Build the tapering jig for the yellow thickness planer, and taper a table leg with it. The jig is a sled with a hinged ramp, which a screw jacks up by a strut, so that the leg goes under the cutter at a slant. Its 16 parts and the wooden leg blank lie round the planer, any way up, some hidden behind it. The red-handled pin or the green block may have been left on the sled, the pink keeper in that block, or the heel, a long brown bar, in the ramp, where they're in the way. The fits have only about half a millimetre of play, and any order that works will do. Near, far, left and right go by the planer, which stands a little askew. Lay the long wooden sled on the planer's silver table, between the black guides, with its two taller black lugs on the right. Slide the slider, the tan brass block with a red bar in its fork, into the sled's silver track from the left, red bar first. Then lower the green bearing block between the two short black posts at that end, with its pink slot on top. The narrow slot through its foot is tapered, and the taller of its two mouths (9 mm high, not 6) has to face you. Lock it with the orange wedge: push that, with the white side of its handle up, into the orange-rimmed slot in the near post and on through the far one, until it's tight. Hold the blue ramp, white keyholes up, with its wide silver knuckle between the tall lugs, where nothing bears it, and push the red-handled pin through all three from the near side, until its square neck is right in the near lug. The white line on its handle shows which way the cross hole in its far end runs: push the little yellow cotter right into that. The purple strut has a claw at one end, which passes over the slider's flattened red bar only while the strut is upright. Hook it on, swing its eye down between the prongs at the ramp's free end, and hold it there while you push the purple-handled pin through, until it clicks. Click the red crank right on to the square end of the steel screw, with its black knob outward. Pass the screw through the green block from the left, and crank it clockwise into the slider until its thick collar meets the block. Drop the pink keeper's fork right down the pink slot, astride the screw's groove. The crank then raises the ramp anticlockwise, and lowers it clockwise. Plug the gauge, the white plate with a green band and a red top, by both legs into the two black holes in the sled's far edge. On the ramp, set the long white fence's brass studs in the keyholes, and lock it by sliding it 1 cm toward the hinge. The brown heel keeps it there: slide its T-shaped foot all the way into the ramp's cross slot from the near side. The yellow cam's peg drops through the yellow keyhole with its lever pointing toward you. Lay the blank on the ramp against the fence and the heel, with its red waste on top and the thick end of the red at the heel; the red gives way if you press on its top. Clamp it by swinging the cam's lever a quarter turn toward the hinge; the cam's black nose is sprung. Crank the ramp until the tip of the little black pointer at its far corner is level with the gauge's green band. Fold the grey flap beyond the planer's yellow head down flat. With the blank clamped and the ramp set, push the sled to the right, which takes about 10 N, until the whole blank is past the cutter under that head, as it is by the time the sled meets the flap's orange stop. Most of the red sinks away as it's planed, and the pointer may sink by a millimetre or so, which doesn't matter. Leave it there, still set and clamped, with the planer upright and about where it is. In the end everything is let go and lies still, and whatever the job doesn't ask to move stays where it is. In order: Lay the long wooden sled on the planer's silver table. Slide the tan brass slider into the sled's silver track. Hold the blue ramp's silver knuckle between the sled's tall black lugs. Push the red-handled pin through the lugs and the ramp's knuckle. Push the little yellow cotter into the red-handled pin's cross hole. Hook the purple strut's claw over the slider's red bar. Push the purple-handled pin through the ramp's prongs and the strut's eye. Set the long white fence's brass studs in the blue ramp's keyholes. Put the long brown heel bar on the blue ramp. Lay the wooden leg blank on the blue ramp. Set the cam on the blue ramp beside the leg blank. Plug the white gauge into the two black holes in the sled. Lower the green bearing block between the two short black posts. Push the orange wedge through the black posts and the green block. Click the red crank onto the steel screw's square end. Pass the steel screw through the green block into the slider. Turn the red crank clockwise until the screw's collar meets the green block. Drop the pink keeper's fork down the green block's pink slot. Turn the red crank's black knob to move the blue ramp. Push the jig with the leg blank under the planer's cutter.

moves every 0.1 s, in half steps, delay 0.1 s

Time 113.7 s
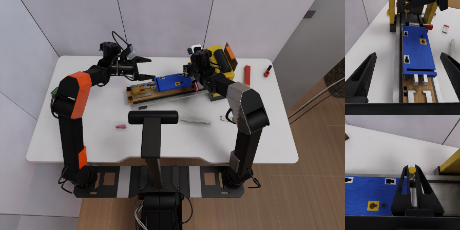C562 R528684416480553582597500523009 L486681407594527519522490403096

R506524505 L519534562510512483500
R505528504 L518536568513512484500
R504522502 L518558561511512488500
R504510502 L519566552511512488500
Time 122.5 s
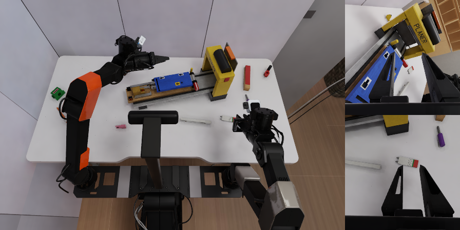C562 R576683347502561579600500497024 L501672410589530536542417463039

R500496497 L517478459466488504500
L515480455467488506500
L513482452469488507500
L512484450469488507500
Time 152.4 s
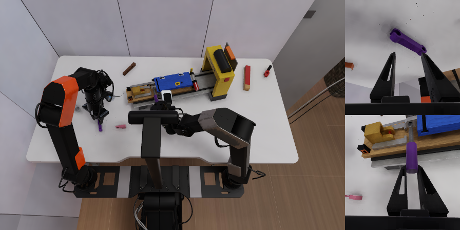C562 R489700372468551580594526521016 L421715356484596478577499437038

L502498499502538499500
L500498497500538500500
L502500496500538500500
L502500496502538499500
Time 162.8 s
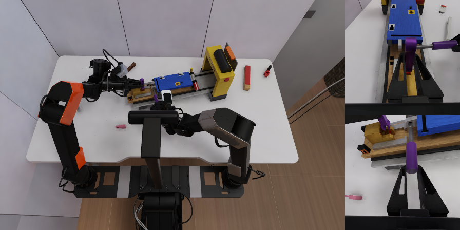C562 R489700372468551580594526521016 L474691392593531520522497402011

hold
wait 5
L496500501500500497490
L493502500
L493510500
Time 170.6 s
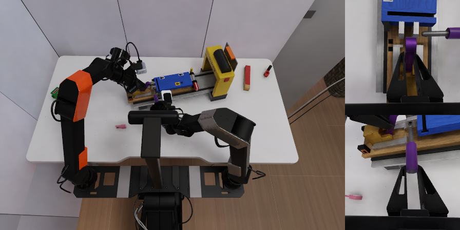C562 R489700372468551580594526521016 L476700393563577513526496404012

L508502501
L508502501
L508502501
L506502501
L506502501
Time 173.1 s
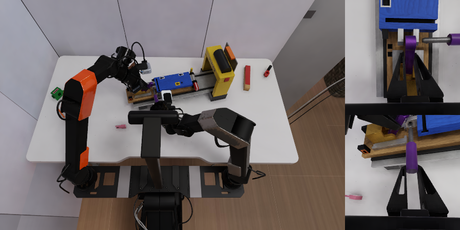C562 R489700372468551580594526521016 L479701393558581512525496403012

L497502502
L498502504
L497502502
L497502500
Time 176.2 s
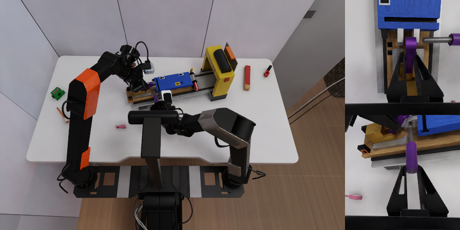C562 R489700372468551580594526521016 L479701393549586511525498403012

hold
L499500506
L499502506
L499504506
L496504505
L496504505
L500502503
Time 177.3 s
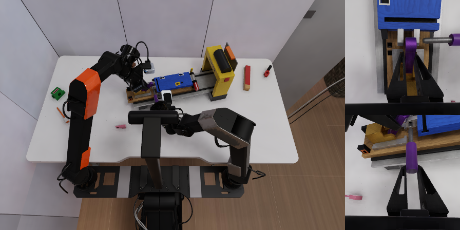C562 R489700372468551580594526521016 L479701393550586511525497403012

L500504497
L500504497
L500504497
L500504497
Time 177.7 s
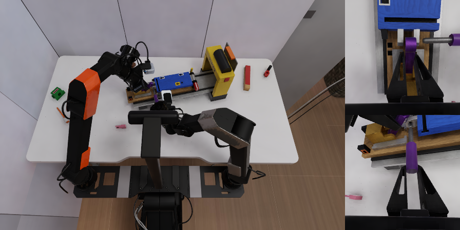C562 R489700372468551580594526521016 L479701393551585511525498403012

L499506498
L498506501
L498506501
L498508501500498500500
L500508503
L501514502498498504500
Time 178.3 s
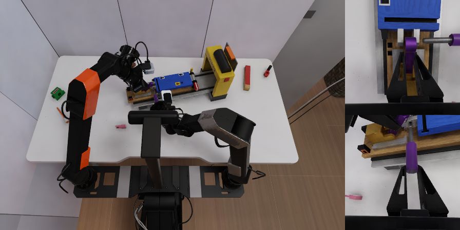C562 R489700372468551580594526521016 L479701393551585512525498403012

L503520500498498511500
L503518500497500509500
L503518500497500507500
L503518500
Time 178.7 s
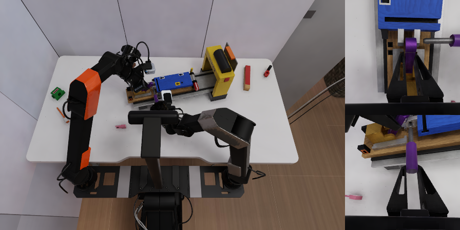C562 R489700372468551580594526521016 L479702393548587512526499403012

L503516500
L503516500
L503516500
L503516500
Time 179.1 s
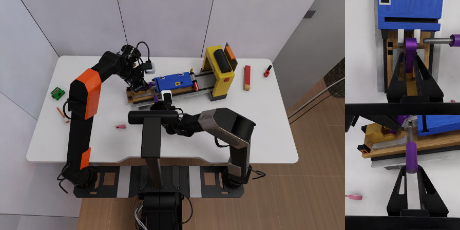C562 R489700372468551580594526521016 L479702393548587512526498403012

L503516500
L503516500
L503516500
L503516500
L503516500
L503516500
L500504500500500490500
L497492500503500481500
L494494502502500486500
L494494499
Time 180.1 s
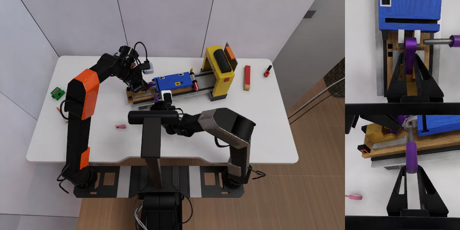C562 R489700372468551580594526521016 L479702393555582512525497403012

L497496500500500507500
L500500500499500516500
L500502500498500514500
L503502500499500506500
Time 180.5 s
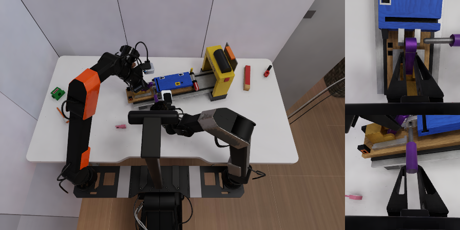C562 R489700372468551580594526521016 L479702393550586511526497403012

L501500502
L501500502502500499500
L503500500
L502500496
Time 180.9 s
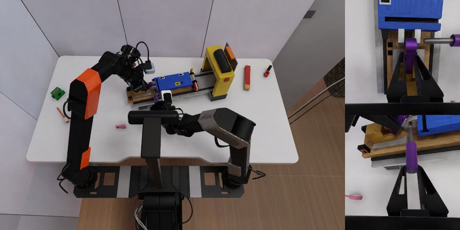C562 R489700372468551580594526521016 L479702393549586511526498403012

L504502495
L504502495
L502502496
L500502497
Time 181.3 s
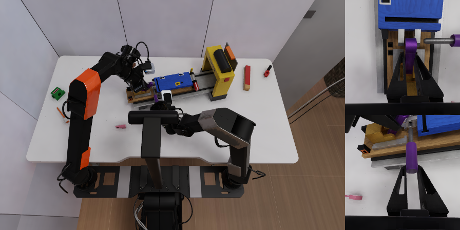C562 R489700372468551580594526521016 L479702393550586512526498403012

L500502500
hold
L501502502
L501502504
L501504504
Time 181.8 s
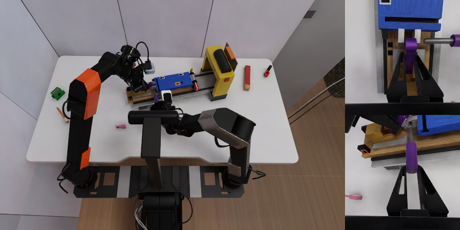C562 R489700372468551580594526521016 L479702393549586511526498403012

L499504506
L500504503500500497500
L503502500
L502504499
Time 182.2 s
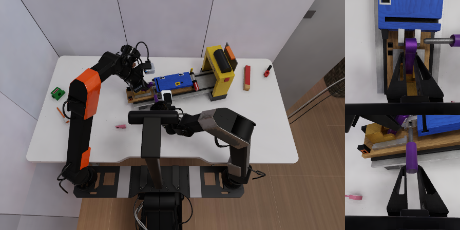C562 R489700372468551580594526521016 L479702393550586511526498403012

L502504499
L502506499500500497500
L500508500
L500514500500500503500
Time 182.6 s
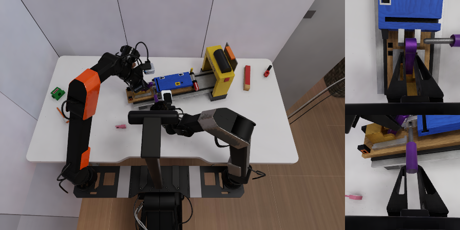C562 R489700372468551580594526521016 L479702393551585512526498403012

L503518500500500510500
L504518499499500508500
L504516499
L504516499
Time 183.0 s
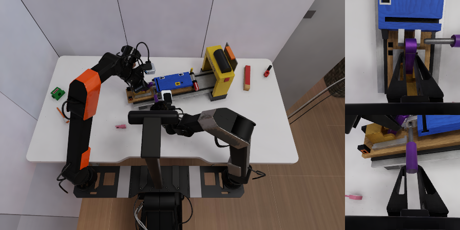C562 R489700372468551580594526521016 L479702393549586513526500404012

L503516500
L503516500
L504516499
L503516500
L503516500
L503516500
L504516499
L503516500
L503516500
L503514500
L501504502500500490500
L500490503504502475500
L495492503505500482500
L493494505504500495500
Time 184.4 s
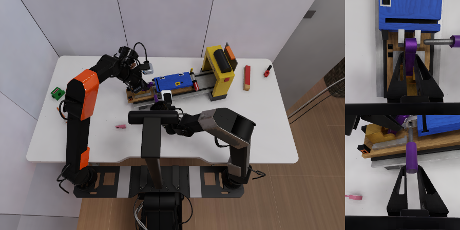C562 R489700372468551580594526521016 L479702393557581513525497403012

L497496502500500507500
L500498503499500516500
L500502503499500516500
L502502503500500510500
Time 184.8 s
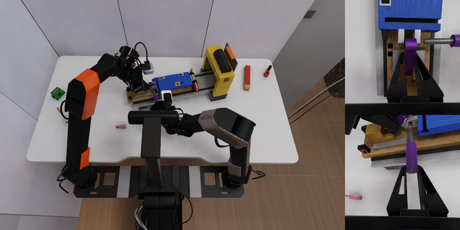C562 R489700372468551580594526521016 L479702393551585512526498403012

L502500503
L504500502502500499500
L502500503
L500500507
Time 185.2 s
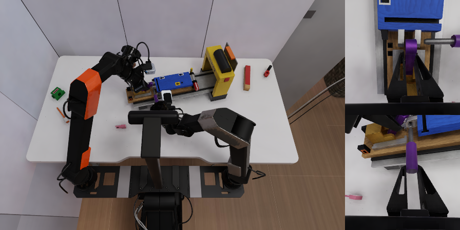C562 R489700372468551580594526521016 L479702393549586512526498403012

L500502507
L499502508
L502502506
L502500503
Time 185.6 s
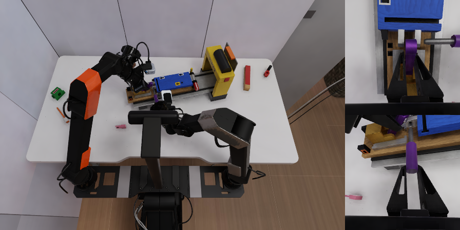C562 R489700372468551580594526521016 L479702393549586511526498403012

L502502503
L501502502
hold
L502502499
hold
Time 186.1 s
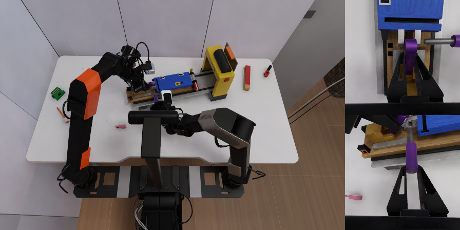C562 R489700372468551580594526521016 L479702393550586512526498403012

L502502499
hold
L500504500
L501504502
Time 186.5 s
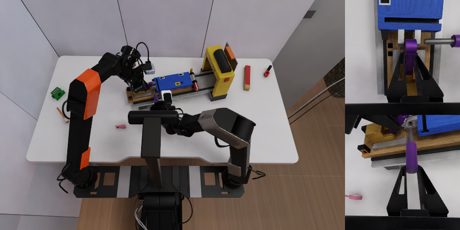C562 R489700372468551580594526521016 L479702393550586512526499403012

L501506504
L500506503500500497500
L500508503
L502512503501498504500
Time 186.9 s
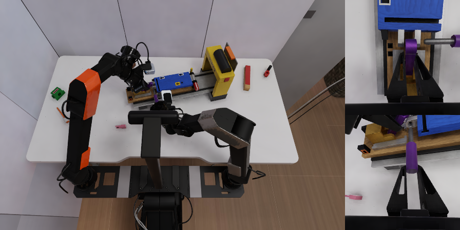C562 R489700372468551580594526521016 L479702393551585512526499403012

L504518502498498511500
L504516502500500510500
L504516502
L504516502
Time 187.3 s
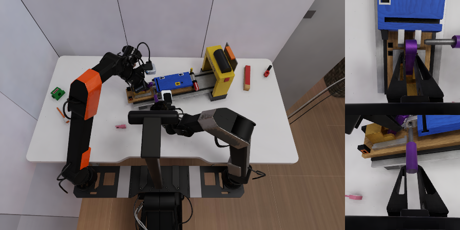C562 R489700372468551580594526521016 L479702393547587513526500404012

L504516502
L504516502
L504516502
L504514502
L504514502
L504516502
L504514502
L504514502
L504514502
L504514502
L501504502500500490500
L499492498503502481500
L496494501504500485500
L496494501
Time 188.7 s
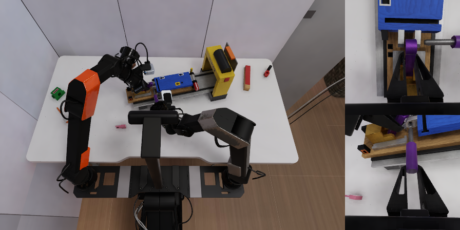C562 R489700372468551580594526521016 L479702393554583514526499403012

L499498498500500507500
L499500498497500517500
L502502499496500512500
L503504500
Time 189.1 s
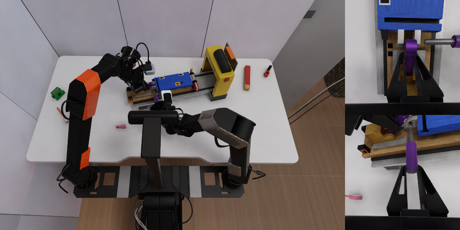C562 R489700372468551580594526521016 L479703393548587513526500403012

hold
L503500500500500497500
L503500498
L504502495
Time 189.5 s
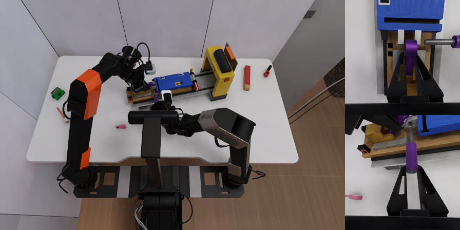C562 R489700372468551580594526521016 L479703393548587513526500403012

L504502495
L504502492
L502502496
L500504497
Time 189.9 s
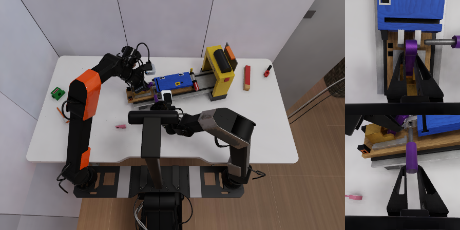C562 R489700372468551580594526521016 L479703393549586514526500404012

L502504499500502497500
L501504502
L500504503
L498504504
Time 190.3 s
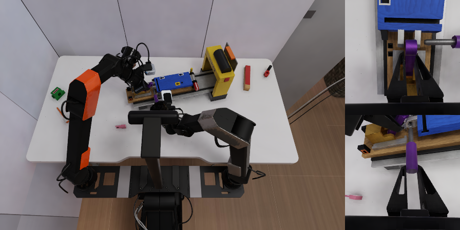C562 R489700372468551580594526521016 L479703393549586514526500403012

L499506506
L497506507
L501504504
L503504500500498497500
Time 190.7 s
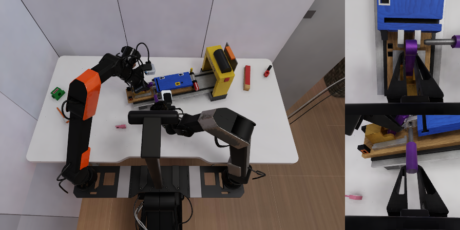C562 R489700372468551580594526521016 L479703393550586513526499403012

L504504499
L503504498
L502506499499500496500
L502508499501500494500
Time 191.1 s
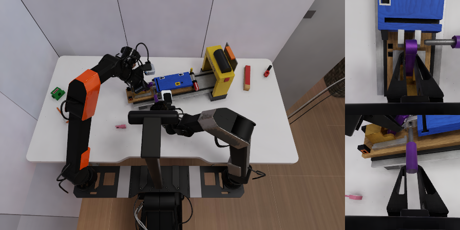C562 R489700372468551580594526521016 L479703393551585514526500404012

L501514502501500502500
L504518499499500508500
L504518499497500507500
L504516499
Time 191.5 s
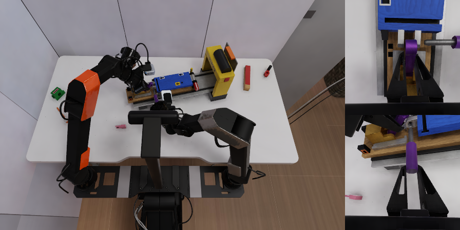C562 R489700372468551580594526521016 L479703393550585515527501404012

L504516499
L504516499
L504516499
L504516499
L504516499
L504516499
L504516499
L504514499
L504514499
L504514499
L504514499
L502506499500500500500
L500496500
L498496501501500494500
L500496503500500490500
L497498502500498490500
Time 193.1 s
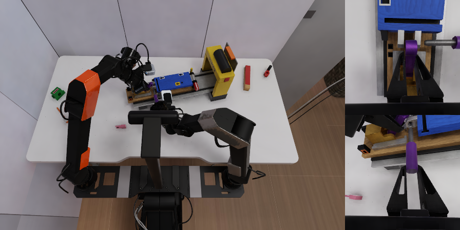C562 R489700372468551580594526521016 L479703394552584515527500404012

L497496502500498493500
L497496502
L497498502
L497498502
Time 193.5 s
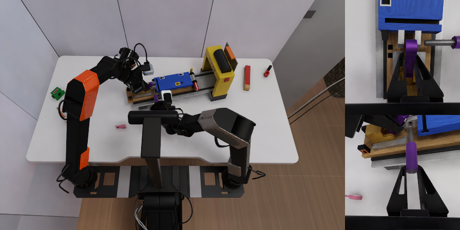C562 R489700372468551580594526521016 L480703394554583514527499404012

L497496502
L498496501
hold
L498496501503498493500
L500494503502498486500
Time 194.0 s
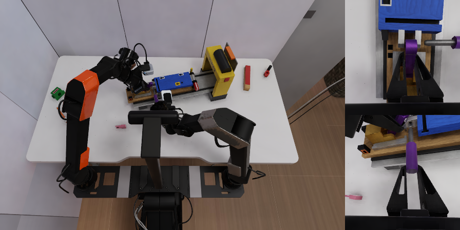C562 R489700372468551580594526521016 L480703394556582515527499404012

L498494501501500492500
L498496501
L500496500
L501494502
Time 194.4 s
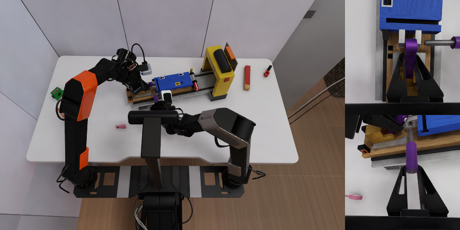C562 R489700372468551580594526521016 L480703394559579515527498404012

L501494502
L501494502
hold
L500500500501500504500
L501502502500500510500
L500502503498500514500
L500504500496500512500
L501504502498500514500
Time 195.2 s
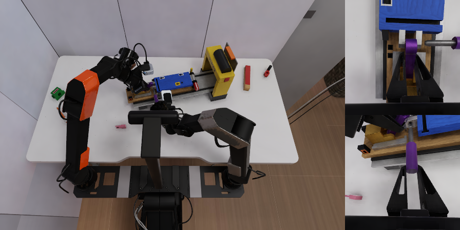C562 R489700372468551580594526521016 L480703394553583514527498404012

L501504502498500514500
L501504502498500514500
L501506502498500514500
L501506502498500514500
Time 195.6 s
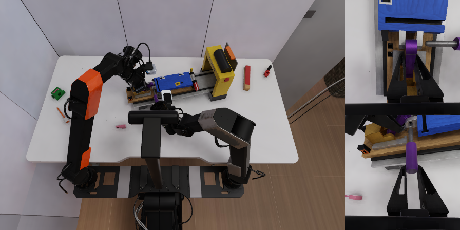C562 R489700372468551580594526521016 L479703394545588512528499404012

L501506502499500513500
L502506503499500508500
L502506503
L502506503
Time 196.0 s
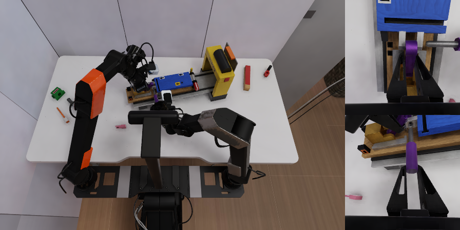C562 R489700372468551580594526521016 L479704394540591511528499404012

L501504502
L501504502
L501502502
L501502502
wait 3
L501500502502502496500
L500500500502502496500
L500500500503502493500
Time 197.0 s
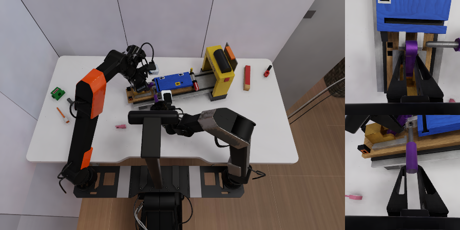C562 R489700372468551580594526521016 L479704394541591511528500404012

L500502500503502493500
L500502500503502493500
L500504500503502493500
L500504500503502493500
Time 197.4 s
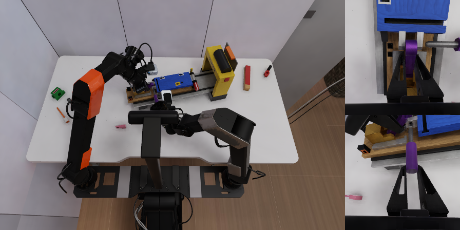C562 R489700372468551580594526521016 L480704394545588513527500404012

L500504500503502493500
L500506500503502493500
L500506500501502494500
L500506500502502496500
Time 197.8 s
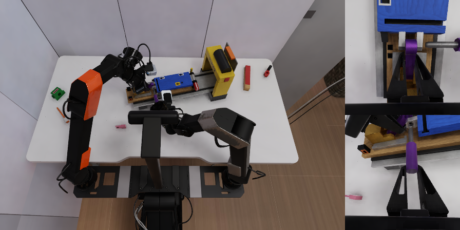C562 R489700372468551580594526521016 L480704394549586514527500404012

L500506500
L500506500
L499506498
L499504498
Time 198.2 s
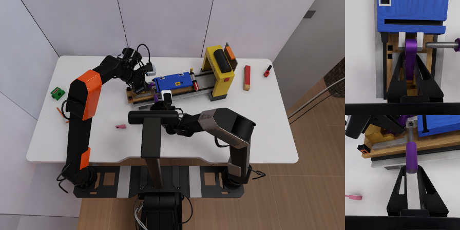C562 R489700372468551580594526521016 L480704394550585515527501404012

L499504498
L499506498
L499506498
L499504498
L499504498
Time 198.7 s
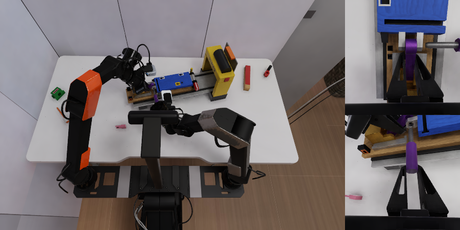C562 R489700372468551580594526521016 L480704394550585515527501404012

L499504498
L499504498
L499504498
L497504500
hold
L499502498499500498490
L499502498
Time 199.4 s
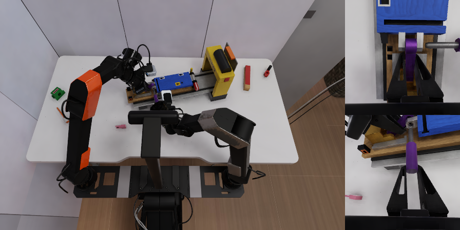C562 R489700372468551580594526521016 L480705394550585515526501403012

hold
hold
hold
L499502498499500508490
L500504497497500517490
